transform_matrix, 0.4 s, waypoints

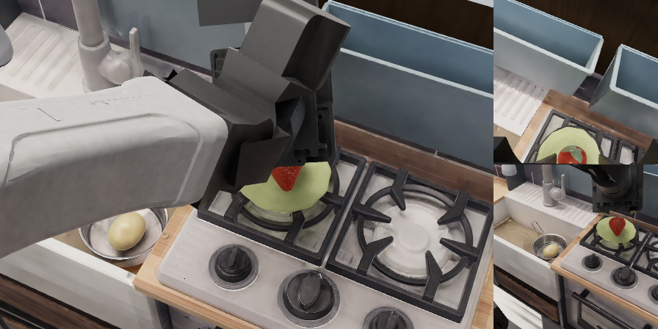R 377 -49 86, 75 17 -64, 36 -92 17, 49. Camera -18 -192 631, 53 24 -81, 42 -91 0
matrix: 0.558 0.358 0.749 0.377 0.357 -0.918 0.173 -0.049 0.749 0.171 -0.640 0.086; gripper: 0.049

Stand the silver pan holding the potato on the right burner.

matrix: 0.658 0.315 0.684 0.302 0.302 -0.942 0.144 0.020 0.690 0.112 -0.715 0.092; gripper: 0.037
